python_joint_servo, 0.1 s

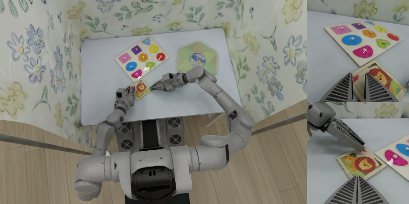R joints -62 -52 -40 -96 22 -14 59, 461 -37 28, 6 79 -61, 100 -7 0, 0. L joints 108 18 11 -137 -41 52 27, 475 90 29, 76 -25 -61, -15 -97 21, 26. Camera -11 -11 1272, 29 -2 -96, -10 -99 -1
right.servo_j([-1.084, -0.914, -0.698, -1.682, 0.386, -0.236, 1.028])
right.gripper.move(0.000)
left.servo_j([1.890, 0.316, 0.187, -2.399, -0.723, 0.910, 0.466])
left.gripper.move(0.026)

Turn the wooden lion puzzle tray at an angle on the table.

right.servo_j([-1.086, -0.906, -0.706, -1.667, 0.381, -0.224, 1.030])
left.servo_j([1.892, 0.325, 0.190, -2.390, -0.718, 0.894, 0.458])
